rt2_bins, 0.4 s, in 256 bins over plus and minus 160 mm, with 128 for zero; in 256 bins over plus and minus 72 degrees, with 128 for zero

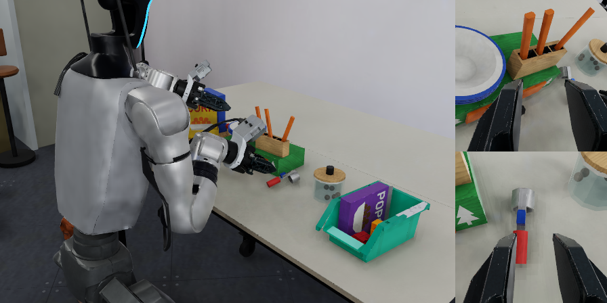R 296 -113 60, 84 -26 -47, -29 -96 1, 24. L 316 53 152, 68 -63 -37, -50 -77 40, 28. Camera -430 -789 526, 61 68 -40, 75 -67 0

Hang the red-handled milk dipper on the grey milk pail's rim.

0 131 78 177 129 121 152 182 122 63 93 159 139 135 168
